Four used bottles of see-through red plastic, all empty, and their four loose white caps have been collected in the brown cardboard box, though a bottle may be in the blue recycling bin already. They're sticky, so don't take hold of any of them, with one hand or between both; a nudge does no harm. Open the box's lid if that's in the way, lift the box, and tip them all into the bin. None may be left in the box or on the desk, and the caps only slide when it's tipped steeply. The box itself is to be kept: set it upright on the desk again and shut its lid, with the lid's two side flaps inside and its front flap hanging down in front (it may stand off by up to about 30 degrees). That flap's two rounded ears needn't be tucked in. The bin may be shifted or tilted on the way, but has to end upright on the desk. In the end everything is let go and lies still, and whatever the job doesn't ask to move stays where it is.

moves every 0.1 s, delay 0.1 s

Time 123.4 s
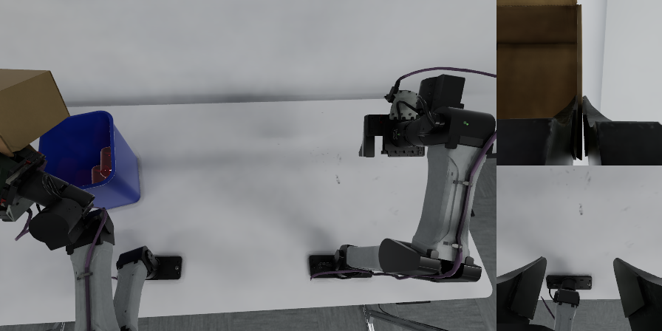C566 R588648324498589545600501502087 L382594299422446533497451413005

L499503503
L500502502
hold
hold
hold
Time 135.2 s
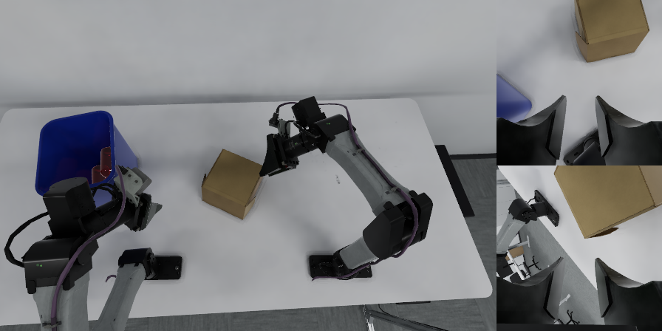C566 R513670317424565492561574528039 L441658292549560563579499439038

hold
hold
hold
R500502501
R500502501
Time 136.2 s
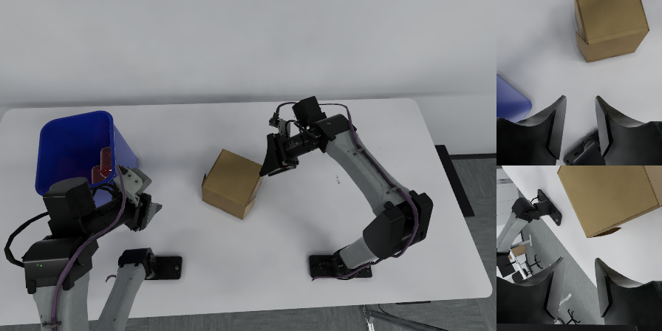C566 R513670317424564492560575528039 L441658292549560563579499439038

hold
hold
hold
hold
hold
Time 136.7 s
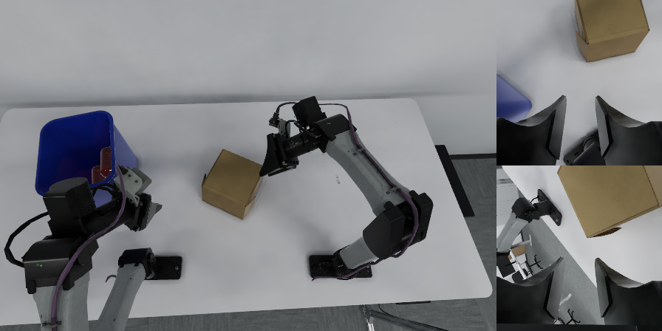C566 R513670317424564492560575528039 L441658292549560563579499439038

done
